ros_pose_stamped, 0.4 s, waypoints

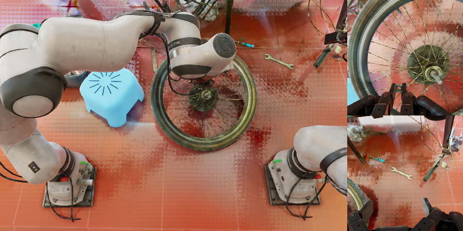R 350 -544 408, 50 -1 -86, -2 -100 0, 89. L 305 -56 232, 27 15 -95, -44 -86 -26, 15. Camera -198 22 1067, 39 0 -92, -1 -100 -1
right_pose: {position: {x: 0.3501, y: -0.5441, z: 0.4080}, orientation: {x: 0.965, y: -0.011, z: 0.261, w: 0.004}}
right_gripper: {position: 0.0892}
left_pose: {position: {x: 0.3050, y: -0.0564, z: 0.2322}, orientation: {x: -0.957, y: 0.244, z: -0.112, w: 0.109}}
left_gripper: {position: 0.0154}

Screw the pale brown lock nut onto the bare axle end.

left_pose: {position: {x: 0.2635, y: -0.1247, z: 0.2216}, orientation: {x: -0.944, y: 0.281, z: -0.141, w: 0.104}}
left_gripper: {position: 0.0000}
